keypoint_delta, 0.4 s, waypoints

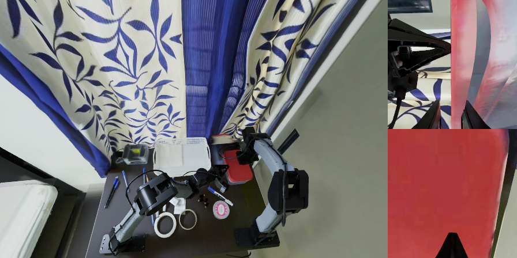R 275 787 391, -1 100 4, 99 0 14, 0. L 179 794 364, 87 7 48, -7 100 -2, 20. Camera 901, 0 78 63, 100 0 0

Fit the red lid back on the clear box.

R500508498500500500500500501 L479498490502504498502491498
